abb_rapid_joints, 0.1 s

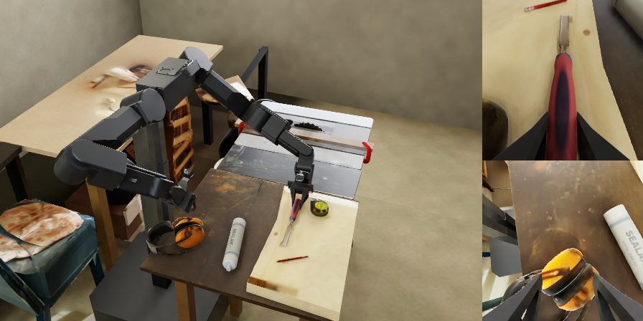R joints -28 92 68 -124 -41 30 14, 195 -284 160, 14 56 -82, 98 -20 3, 53. L joints 52 -7 -49 33 8 -63 3, 533 -14 42, 6 -82 -56, -100 -7 0, 26. Camera 832 -1461 1262, -29 77 -56, 94 35 0
T_ROB_R: MoveAbsJ [-28.2,92.1,68.3,-124.2,-41.1,30.3,13.9], vmax, fine, tool0;
T_ROB_R: g_MoveTo 53.2;
T_ROB_L: MoveAbsJ [51.7,-7.5,-48.9,32.9,7.6,-63.3,3.3], vmax, fine, tool0;
T_ROB_L: g_MoveTo 26.2;

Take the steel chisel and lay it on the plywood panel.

T_ROB_R: MoveAbsJ [-23.8,100.7,75.7,-123.9,-22.5,27.9,-2.8], vmax, fine, tool0;
T_ROB_R: g_MoveTo 53.9;
T_ROB_L: g_MoveTo 0.0;
